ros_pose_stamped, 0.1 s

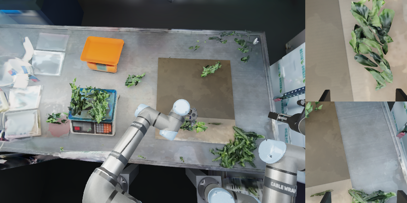R 420 -549 386, 36 -9 -93, -25 -97 0, 87. L 454 -96 135, 1 -2 -100, -98 19 -1, 87. Camera 298 6 1137, 25 6 -97, 1 -100 -5
right_pose: {position: {x: 0.4200, y: -0.5485, z: 0.3860}, orientation: {x: 0.974, y: -0.125, z: 0.188, w: 0.025}}
right_gripper: {position: 0.0867}
left_pose: {position: {x: 0.4539, y: -0.0963, z: 0.1345}, orientation: {x: 0.636, y: -0.771, z: 0.011, w: 0.006}}
left_gripper: {position: 0.0870}

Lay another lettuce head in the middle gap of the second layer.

right_gripper: {position: 0.0875}
left_pose: {position: {x: 0.4334, y: -0.1173, z: 0.1276}, orientation: {x: 0.608, y: -0.794, z: 0.001, w: 0.000}}
left_gripper: {position: 0.0873}
